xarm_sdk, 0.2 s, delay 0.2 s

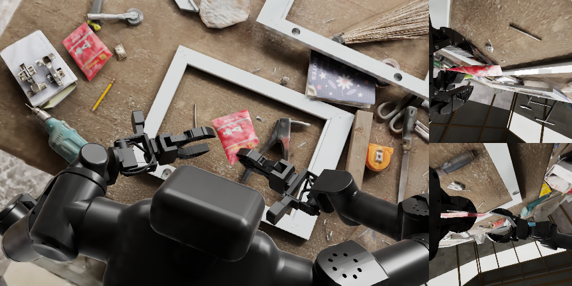R 271 -32 133, 26 91 -32, 42 19 89, 8. L 284 67 137, 49 -80 -34, 42 -12 90, 69. Camera 53 -17 1525, 16 5 -99, 28 -96 0
right.set_servo_cartesian([270.8, -32.4, 133.3, 109.8, -19.5, 157.0])
right.set_gripper_position(63)
left.set_servo_cartesian([283.6, 67.1, 136.9, 110.4, 15.9, 37.5])
left.set_gripper_position(557)

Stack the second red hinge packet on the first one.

right.set_servo_cartesian([272.8, -33.7, 133.2, 109.7, -19.2, 156.9])
right.set_gripper_position(0)
left.set_servo_cartesian([283.5, 67.0, 137.0, 110.4, 16.0, 37.6])
left.set_gripper_position(563)
